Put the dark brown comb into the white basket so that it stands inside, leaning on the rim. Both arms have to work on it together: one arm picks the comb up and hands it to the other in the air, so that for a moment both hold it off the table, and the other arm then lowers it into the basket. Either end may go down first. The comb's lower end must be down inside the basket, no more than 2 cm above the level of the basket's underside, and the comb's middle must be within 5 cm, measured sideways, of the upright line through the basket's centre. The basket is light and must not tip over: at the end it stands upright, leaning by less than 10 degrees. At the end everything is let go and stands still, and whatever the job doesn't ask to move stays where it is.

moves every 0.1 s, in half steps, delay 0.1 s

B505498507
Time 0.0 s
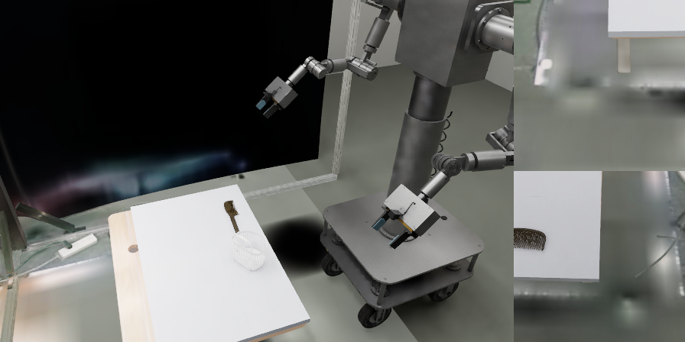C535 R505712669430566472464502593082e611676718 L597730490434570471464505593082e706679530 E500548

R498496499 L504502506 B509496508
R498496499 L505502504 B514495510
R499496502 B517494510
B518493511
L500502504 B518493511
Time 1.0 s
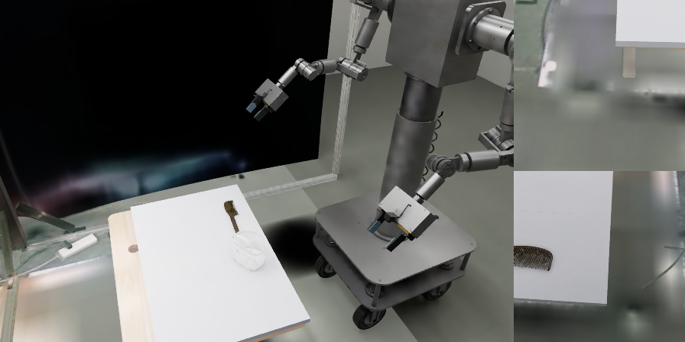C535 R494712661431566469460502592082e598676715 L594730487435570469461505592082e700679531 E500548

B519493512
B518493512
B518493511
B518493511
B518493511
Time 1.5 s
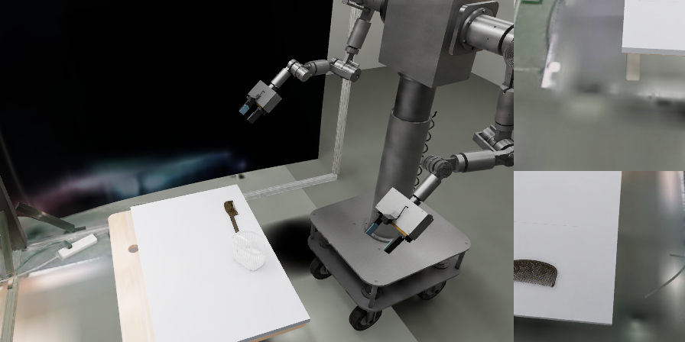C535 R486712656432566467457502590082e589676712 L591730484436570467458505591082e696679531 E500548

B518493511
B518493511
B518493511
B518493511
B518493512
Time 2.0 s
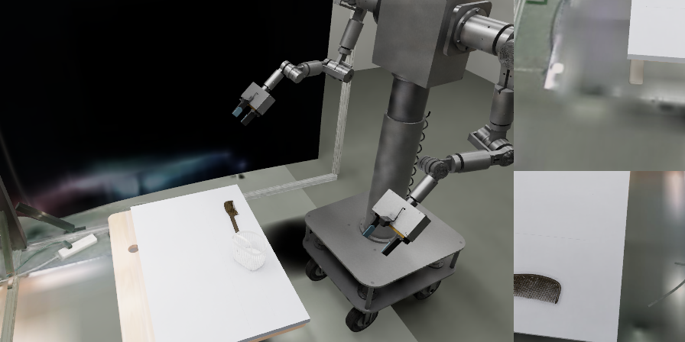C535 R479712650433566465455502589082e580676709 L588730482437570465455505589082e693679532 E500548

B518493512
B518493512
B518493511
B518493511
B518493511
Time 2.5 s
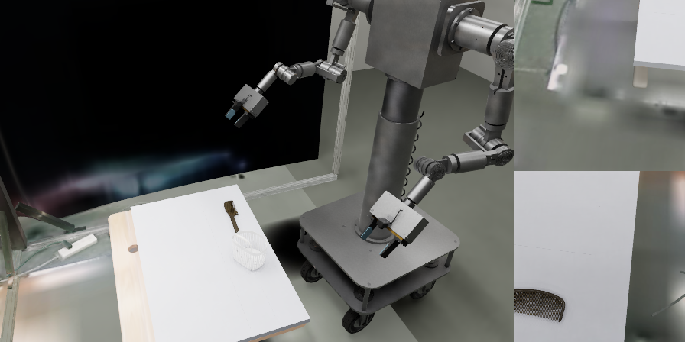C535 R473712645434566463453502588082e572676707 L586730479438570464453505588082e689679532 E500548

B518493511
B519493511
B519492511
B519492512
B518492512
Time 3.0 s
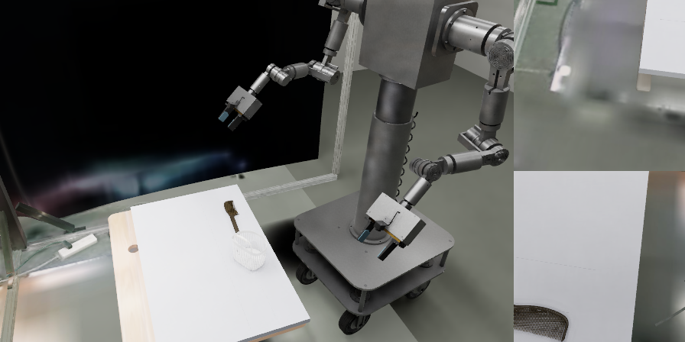C535 R466712640435566462450502587082e564676704 L584730477439570462451505587082e685679532 E500548

B518493512
B518493511
B518493511
B518493511
B518493511
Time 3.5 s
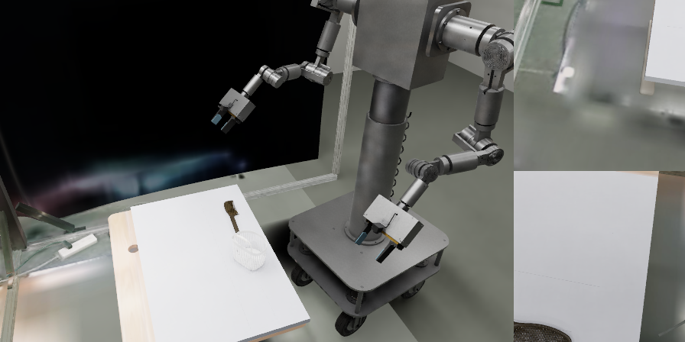C535 R459712633436566460448502585082e555676700 L582730474440570460448505585082e681679532 E500548

B518493511
B518493511
B518493512
B518493512
B518493511
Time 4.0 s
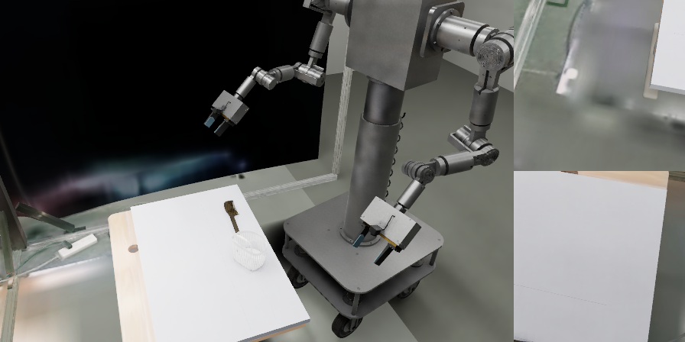C535 R453712628437566458446502584082e548676697 L580730471441570459446505584082e678679532 E500548

B518493511
B518492511
B518492511
B518492512
B518493512
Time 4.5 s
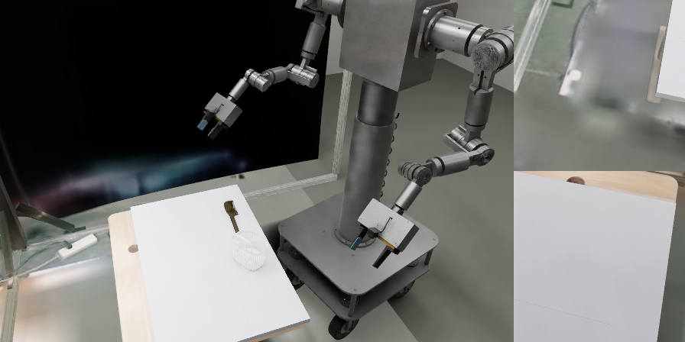C535 R447712621438566457443502582082e539676693 L578730469442570457444505583082e674679532 E500548

B518493511
B518493511
B518493511
B518493511
B518493511
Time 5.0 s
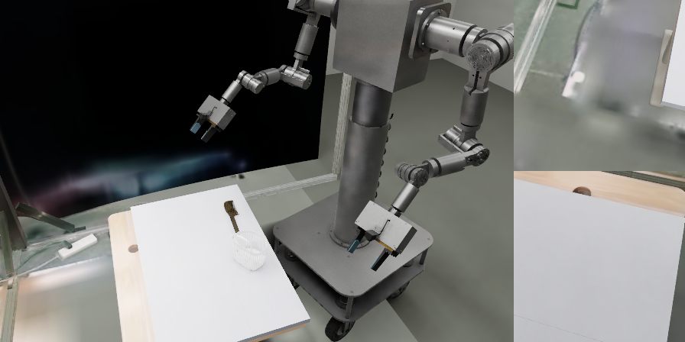C535 R441712614440566455441502581082e531676689 L576730465444570455442505581082e670679532 E500548

B518493511
B518493511
B518492512
B518492512
B518492512
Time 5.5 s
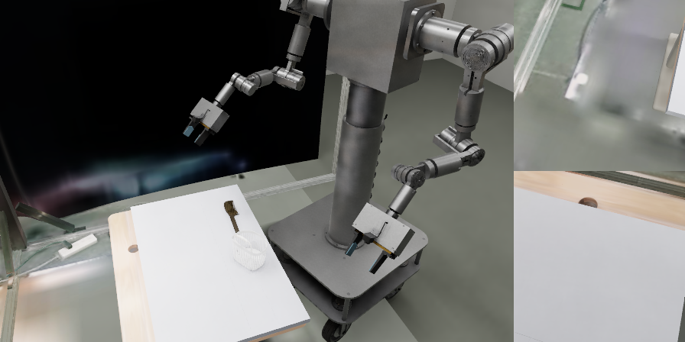C535 R435712608441566453439502579082e523676685 L574730463445570454440505580082e667679531 E500548

B518493511
B518493511
B518493511
B518493511
B518493511
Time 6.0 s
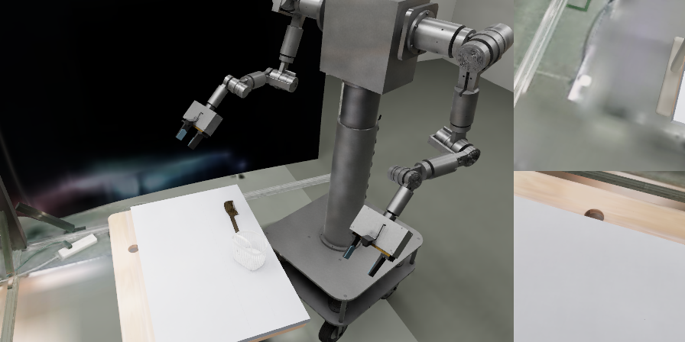C535 R429712602442566452437502578082e516676681 L572730460446570453437505578082e663679531 E500548

B518493511
B518492511
B518492512
B518492512
B518493512
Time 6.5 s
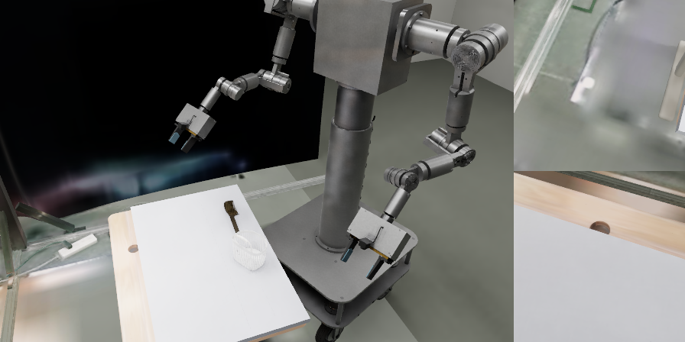C535 R424712595444566450435502576082e508676676 L570730457447570451435505576082e659679531 E500548

B518493511
B518493511
B518493511
B518493511
B518493511
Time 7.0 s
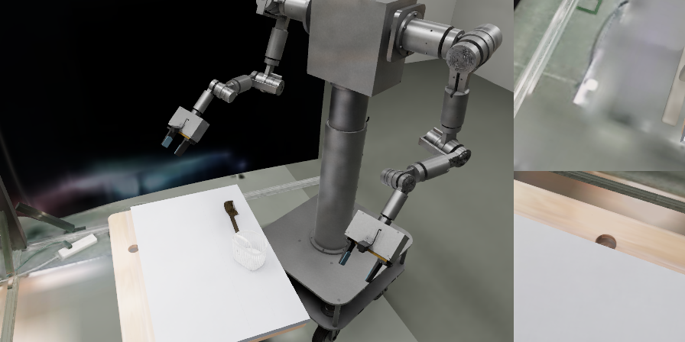C535 R418712587445566448433502574082e499676671 L568730454449570450433505574082e655679530 E500548

B518493511
B518493511
B518493512
B518493512
B518494512
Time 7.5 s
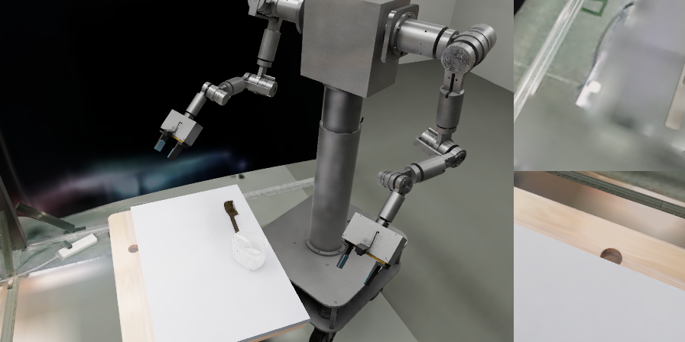C535 R413712581446566447431502572082e493676667 L567730451450570448431505573082e652679529 E500548

B518494512
B518494511
B518494511
B518494511
B519494511
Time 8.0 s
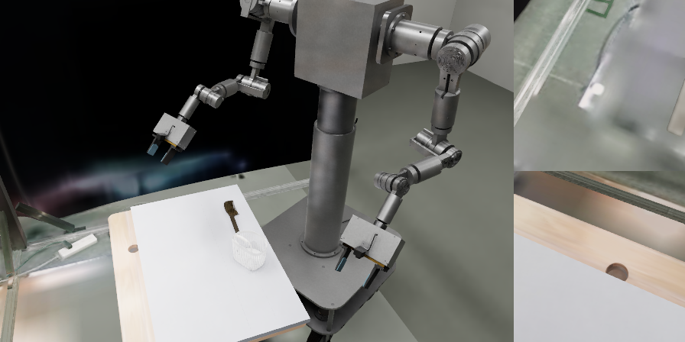C535 R408712573448566446429502570082e485676661 L565730448452570447429505570082e648679529 E500548

B514496508
B509497505
B505499503
hold
hold
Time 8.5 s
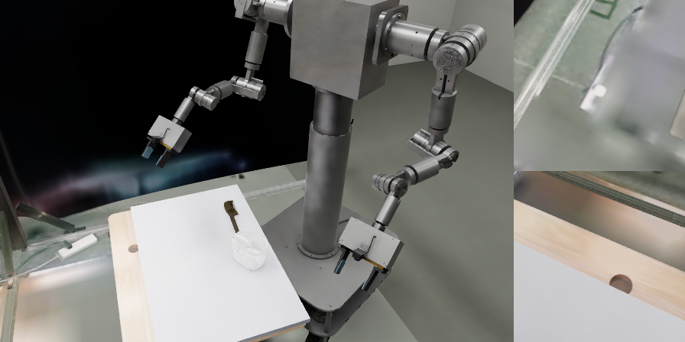C535 R405712569449566445428502569082e481676658 L564730446452570446428505569082e646679528 E500548

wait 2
R505502493e499500499
R518504481500494500500e497498497
R537510463501484499500e493496495
R553516448503478497500e488494492
R568522438503474497500e485494489
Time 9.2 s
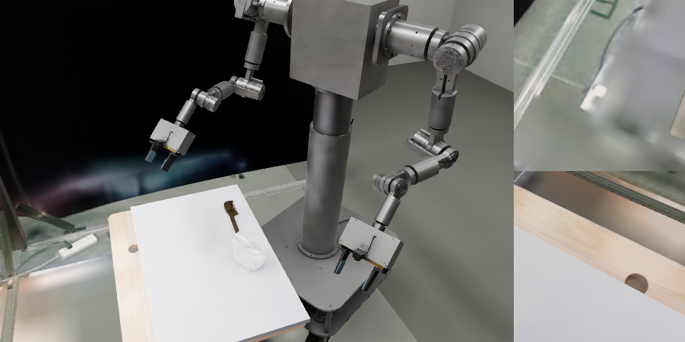C535 R411714564454567442423502563082e480676658 L565730446453570446428505569082e646679528 E500548

R585528433503470497500e483492488
R602538433507466496500e482492487
R613548439509464495500e479490484
R621558451512462495500e481490485
R626570468514462495500e481488482
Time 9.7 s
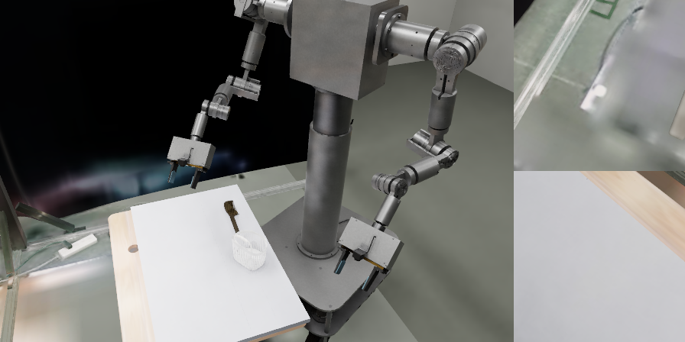C535 R441725545479573435406503533082e475673653 L565730446453570446428505569082e646679528 E500548

R625578485516462496500e481488482
R620588506519462496500e481488482
R611594526521464497500e482488481
R596598545523468498500e485488481
R580600563524470500500e487488482
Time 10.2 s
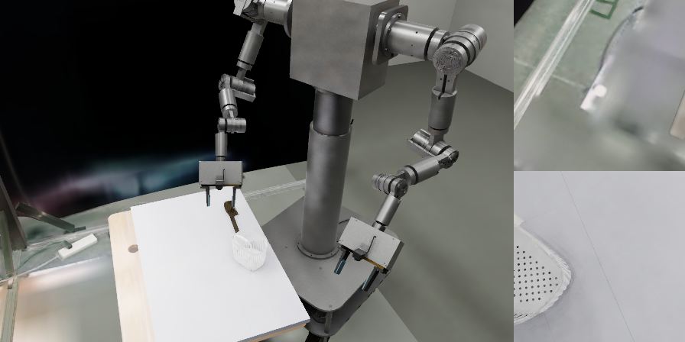C535 R470746547501582443400504503082e470671649 L565730446453570446428505569082e646679528 E500548

R561598575525474501500e487488482
R540594585527478502500e488490484
R522588591525480504500e489490485
R506582595524482505500e491492487
R491574593522486507500e492494488
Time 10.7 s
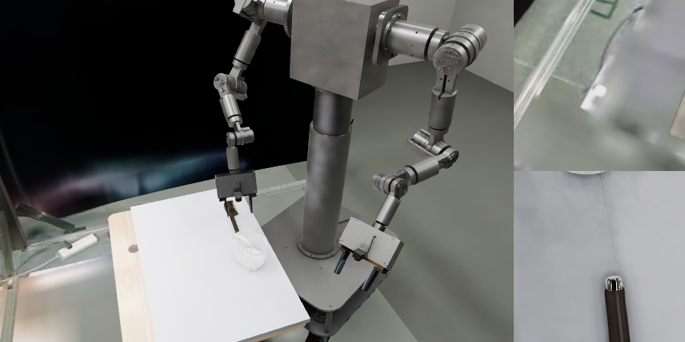C535 R483772568511593466402505482082e467668645 L565730446453570446428505569082e646679528 E500548

R480562587519488509500e493494490
R473552580517490509500e495496491
R469544572515494508500e496496493
R466534561514494509500e497496494
R471524548510496507500e499498496
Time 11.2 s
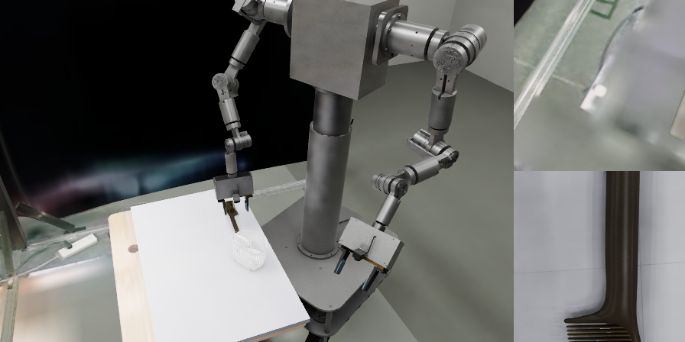C535 R478786589506598483403502474082e466667643 L565730446453570446428505569082e646679528 E500548

R479516533507498505500e497498497
R485510519e500498497
R494504505e501500499
hold
hold
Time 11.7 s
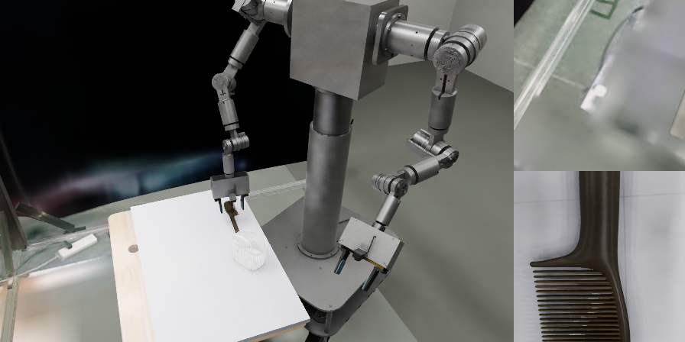C535 R473790596504599487404500473082e466666642 L565730446453570446428505569082e646679528 E500548

hold
hold
R503508492500500500460
R504516483500500500460
R505516476501498501475
R502516476500498503493
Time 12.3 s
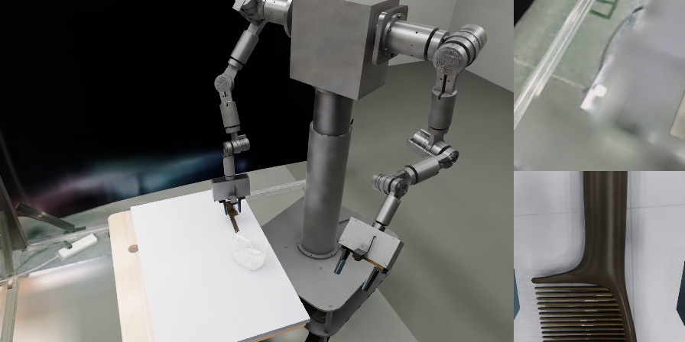C535 R475792594504599487404501474048e468666636 L565730446453570446428505569082e646680528 E500548

R501510480
R502518490e504508469
R500522492e501514469
R498526491
R500520494
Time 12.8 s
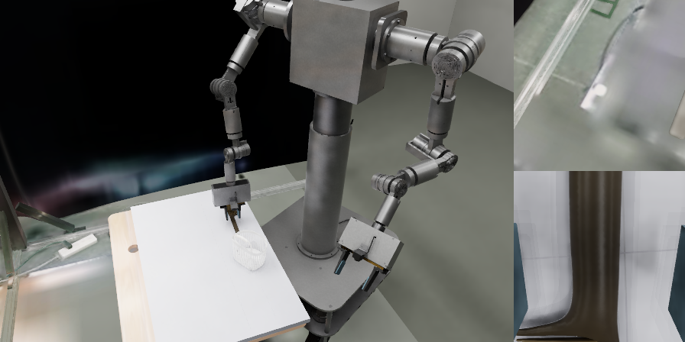C535 R475797590503599487404499473044e471667625 L565731446453570446428505569082e646684528 E500548

R501516499 L500494500
R501514499e502510485 L503490500
R500510500501500499466e501506486 L500492500
R499502499500498500466 L500494500
R501502499500500500481 L500494500
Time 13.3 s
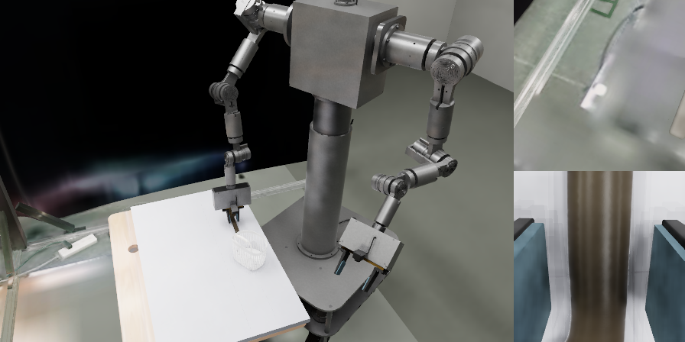C535 R475800590504599487404500472023e472669624 L565731447453570446428505569082e647687527 E500548

R500502500500500500494 L500494500
R500500500500500500494 L500496500
R500500500500500500495
R500490500500500500504
R500478500
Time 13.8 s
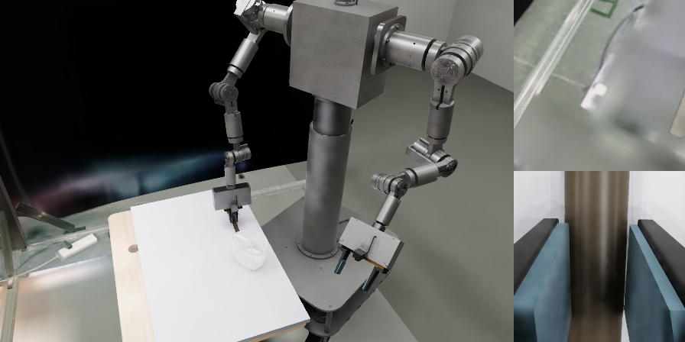C535 R475799590504599487404500472016e472669624 L565730447453570446428505569082e647687527 E500548

R500478500
R500476500
R499472501
R496470501e522464488 L500504500e497462508
R497478500e543462464 L500504500e497462508
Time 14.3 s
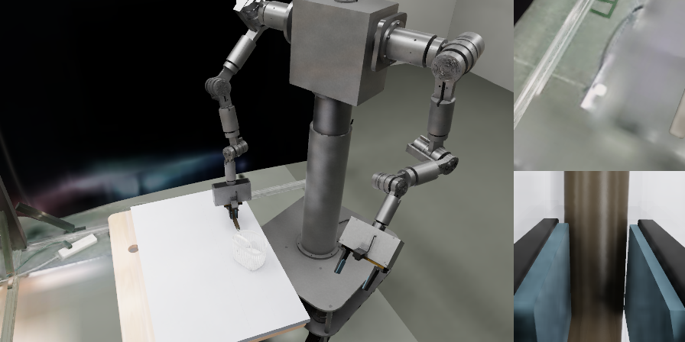C535 R475793590504599487404500473016e466664625 L565730446453570446428505570082e647684527 E500548

R494484500e540478479 Le498472504
R502492496
Re508502500 L500508500
L500510500
L500508500
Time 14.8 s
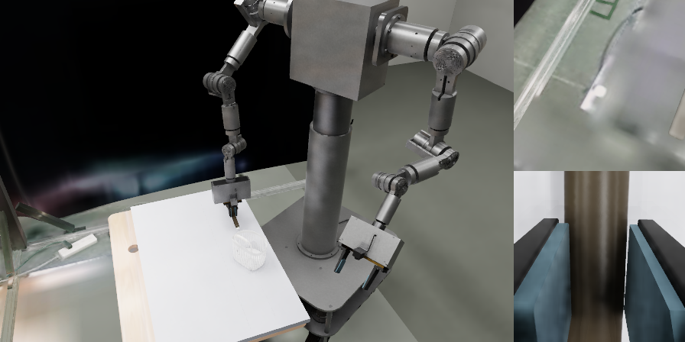C535 R475791589503599487404500472016e470660621 L564729446452570446428505569082e646680528 E500548

L500504500
hold
hold
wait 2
R505496493499496499500e499496499
R517484471490486493500e487490498
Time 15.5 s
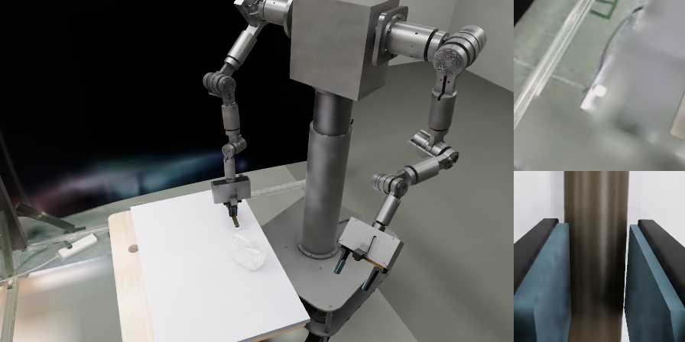C535 R475791589504599487404500472016e469659621 L564730446453570446428505569082e646680528 E500548

R532466443481474485500e473482498
R544446424475466479500e465474494
R556424410468458477500e459466491
R562404408463450477500e455464498
R567388411460450474500e453464502
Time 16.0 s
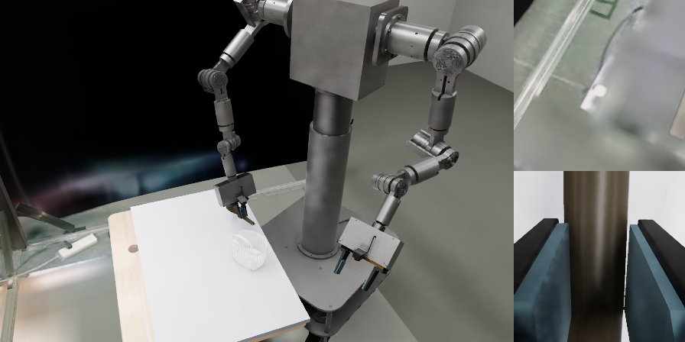C535 R488777571527591470419505441016e462654620 L565730446453570446428505569082e646680528 E500548

R564380428460450477500e455462504
R557380444460454480500e457464504
R547390459464460484500e464468506
R534414474472468490500e473474506
R519446488485482495500e484484504
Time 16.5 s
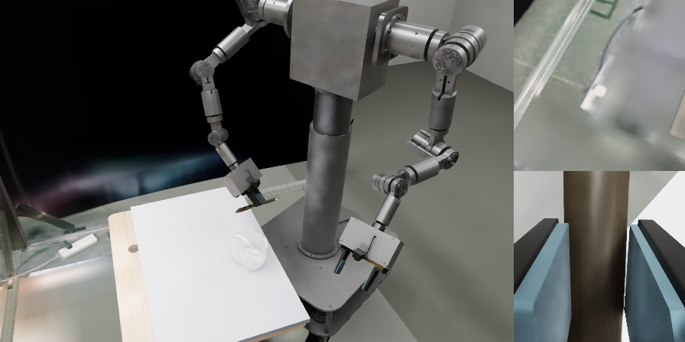C535 R504748556559571460451491413016e452646621 L565730446453570446428505569082e646680528 E500548

R504480496496494498500e493492501
hold
hold
hold
hold
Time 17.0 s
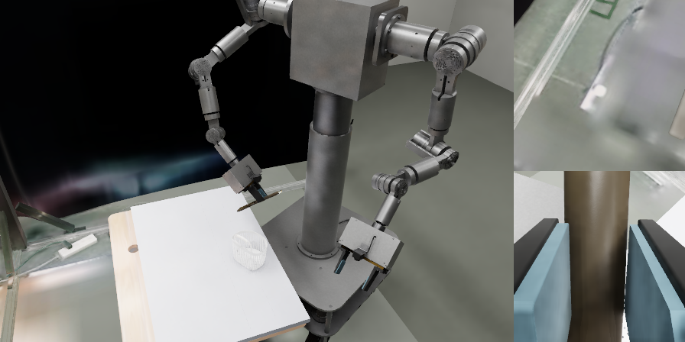C535 R506743554562568460456488411016e450644621 L565730446453570446428505569082e646680528 E500548

L488500514500506500500e500500500
L454504548501522499500e497500500
L414508596502540496500e492502497
L387508643499556496500e487502498
L378506686500570497500e487502501
L384500716499578499500e484502501
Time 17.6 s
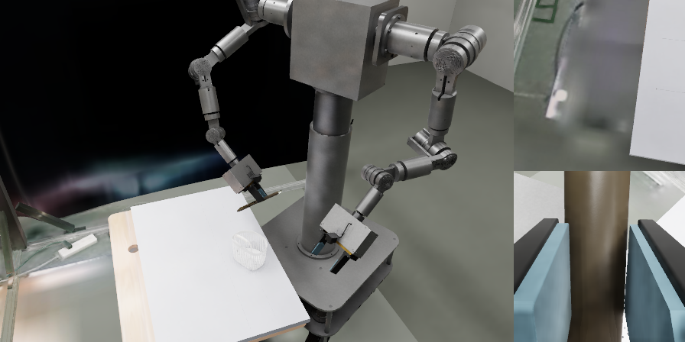C535 R506743554562568460456488411016e450644621 L542732476437572470463507593082e644680528 E500548

L401490735497582503500e483502502
L428484741497582506500e484502504
L454480727495574507500e486502505
L477478696495562510500e488502505
L494480650497548508500e491500505
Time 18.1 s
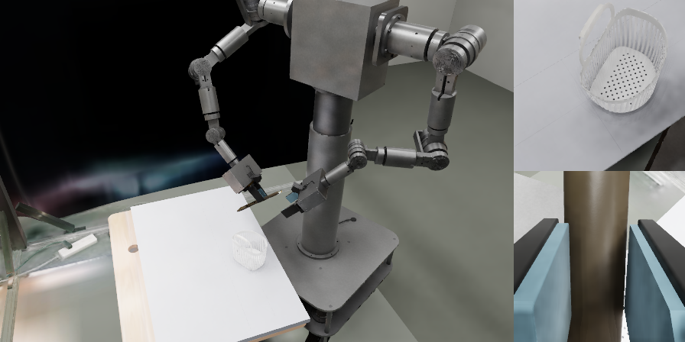C535 R506743554562568460456488411016e450644621 L525729532428569513527511596082e640681529 E500548

L501486589498528504500e494500503
L500494533499510501500e497500500
L501498504
hold
hold
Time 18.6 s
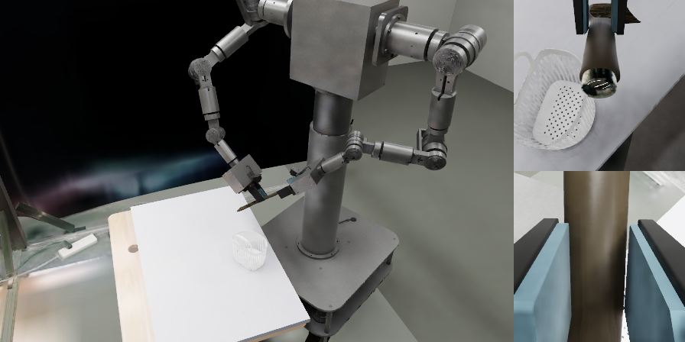C535 R506743554562568460456488411016e450644621 L524727548430567525543512589082e638681529 E500548

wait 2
L491506505501500501460
L481512509503500500460
L477514510501502499475
Re499512517 L477512510500502500493e478500529
Re499514520 L487508507e489500535
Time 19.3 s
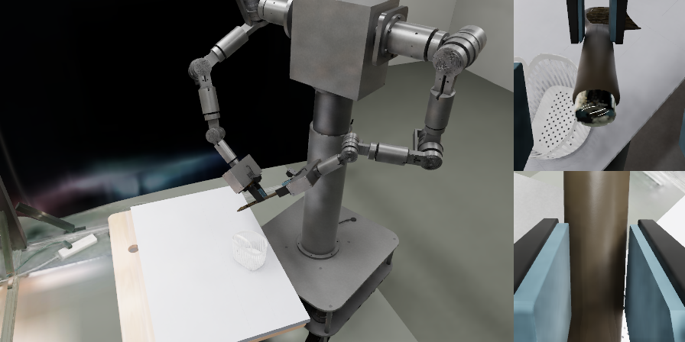C535 R506743554562568461457488411016e450644621 L521729550430567526544512589046e636681530 E500548

L488508508
L484514506
L481516506
L481516506
Re501516518 L487510504
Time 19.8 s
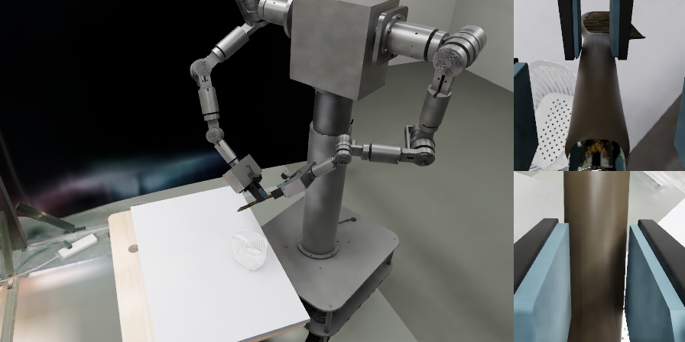C535 R506743555562568461457488411016e450645623 L517733552430567526544512589043e632681535 E500548

Re501514518 L496502501500500500466
L500500500500500500466
L500500500500500500481
L499498501500500500494
L499498499500500500494
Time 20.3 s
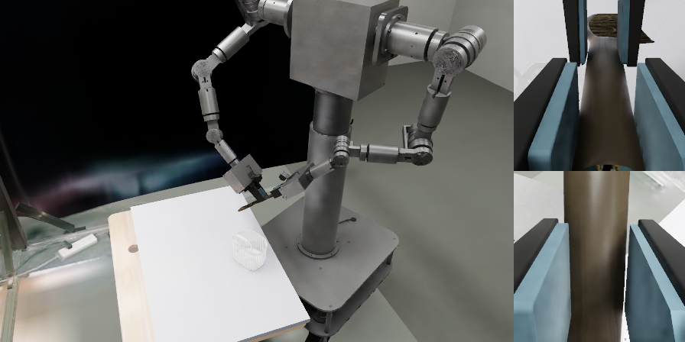C535 R506743555562568461456488411016e450647625 L516734551430567526544512589016e630681535 E500548

L500500500500500500494
L500500500500500500504
hold
R500498500500500500535
R500498500500500500535
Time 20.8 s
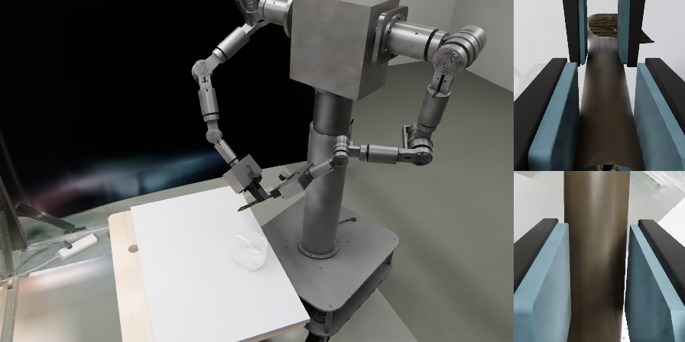C535 R506743554562568461456488411029e450647625 L516734551430567526544512589016e630681535 E500548

R500500500500500500522
hold
hold
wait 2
R496492504
R491484505
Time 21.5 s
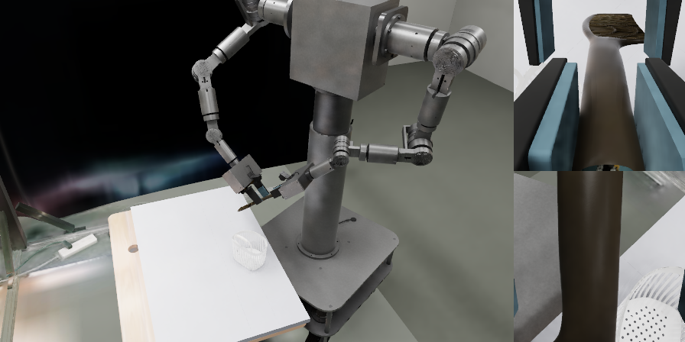C535 R506743555562568461456488411050e449647626 L516734551430567526544512589016e630681535 E500548

R488484505
R490486504
R491488505
R493488504e489498515
R494490503e494502514
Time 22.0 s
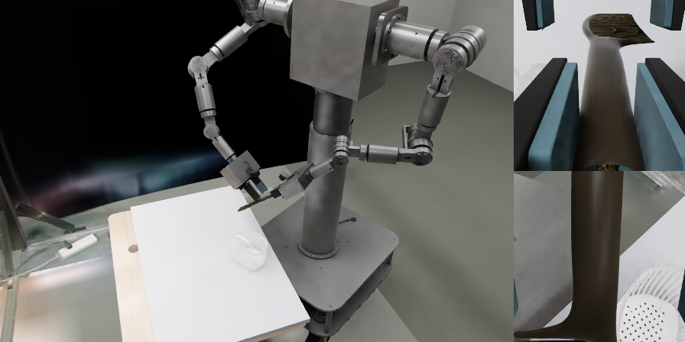C535 R504739556562568461457488411050e446644627 L516734551430567526544512589016e630681535 E500548

R491486505 L507492499
R486480508 L514484495
R483478508 L517482492
R486480508 L516484494e517500509
R491488505 L509492498e509500513
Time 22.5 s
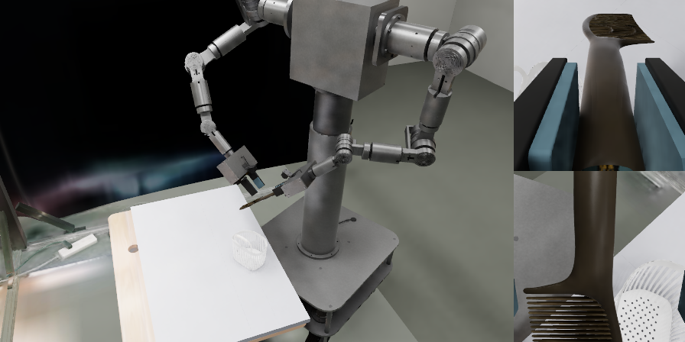C535 R501735558562568461457488411050e442642630 L518731550430567526544512589016e632681534 E500548

R496496501
hold
hold
L503504489501494499500e504500502
L510522461506480495500e511500503
L520542430509464489500e517500506
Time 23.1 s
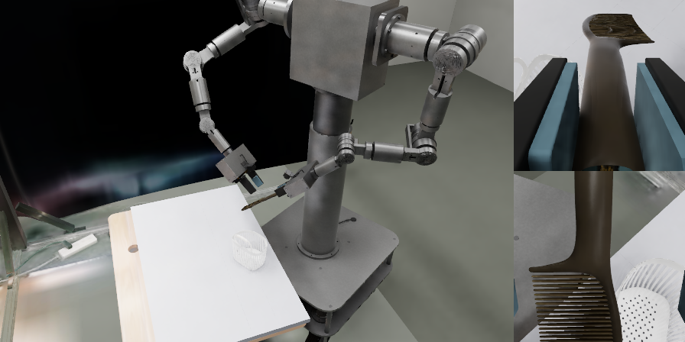C535 R500734558562568460456488411050e441641631 L519732548430567524540510591016e634681536 E500548

L530550418510458488500e520500506
L533544426509462489500e520498506
L523530451506474492500e513498505
L509510483503490497500e504498502
hold
